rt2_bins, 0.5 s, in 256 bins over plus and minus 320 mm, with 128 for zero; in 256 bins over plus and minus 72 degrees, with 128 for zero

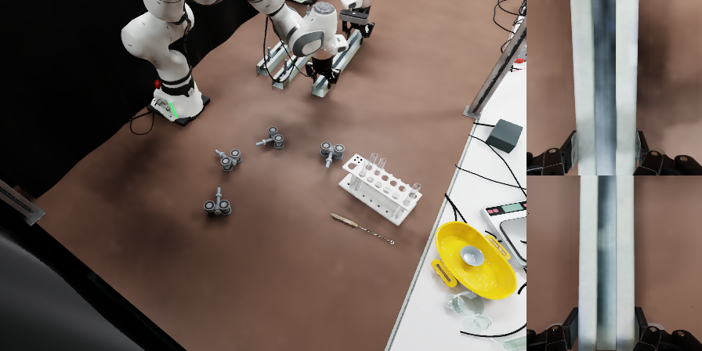R 429 -155 32, -1 19 -98, 100 3 -1, 57. L 420 199 31, -1 1 -100, -100 -2 1, 57. Camera 843 -1145 870, -36 46 -81, 84 54 -7

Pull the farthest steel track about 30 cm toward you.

0 102 128 126 128 128 127 161 102 128 126 128 127 127 160
